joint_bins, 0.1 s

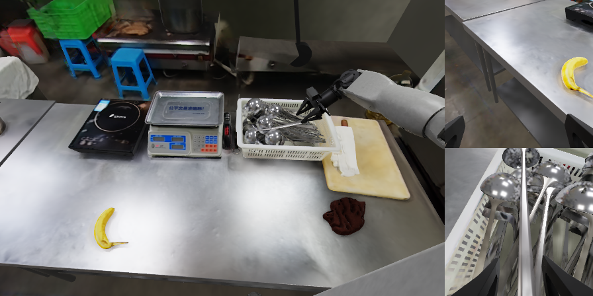R joints 28 -67 -23 65 -27 16 76, 406 -720 192, 42 57 -70, 85 -51 10, 39. L joints -31 4 3 -125 4 26 0, 447 245 174, 93 0 -37, 0 -100 0, 89. Torso joints -222. Base. Head -47 50. Camera 184 -5 793, 44 -48 -76, -73 -68 1

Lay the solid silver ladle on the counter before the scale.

121 128 136 126 128 129 127 96 128 128 128 128 128 128 128 253 128 128 128 128 128 128
